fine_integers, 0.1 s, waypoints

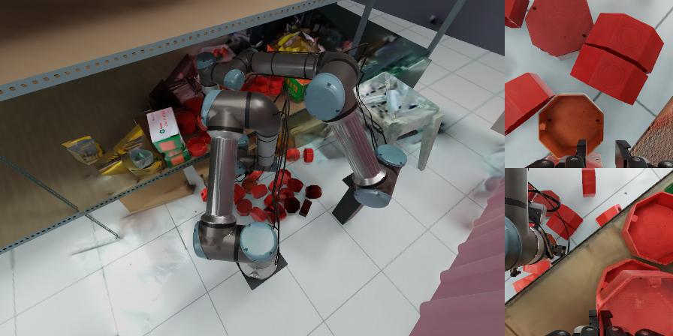R 627 138 492, 0 0 -100, 63 78 0, 5. L 485 83 140, 0 0 -100, 77 63 0, 29. Camera -169 439 1279, 48 -31 -82, -54 -84 0
62719,13754,49221,10451,29625,7,519,48540,8346,14011,13441,28352,-30,2919

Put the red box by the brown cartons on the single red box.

62845,14230,49083,10452,29633,1,0,48581,8296,13681,13528,28342,-19,3000
